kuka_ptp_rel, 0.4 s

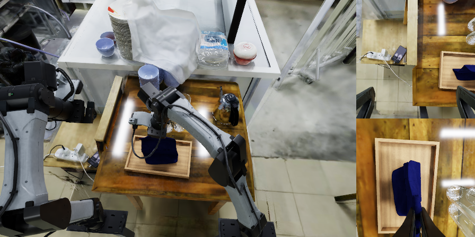R joints 48 128 132 -80 -8 -41, 300 95 176, 5 26 -96, 100 0 5, 9. L joints 14 76 97 -83 6 11, 274 332 315, 48 2 -88, 3 -100 0, 98. Camera -90 -8 852, 57 2 -82, 6 -100 2

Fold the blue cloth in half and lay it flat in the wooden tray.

R: PTP_REL {A1 -2.21, A2 3.44, A3 -0.77, A4 5.01, A5 0.55, A6 -2.27}
R: GRIP(0.0)
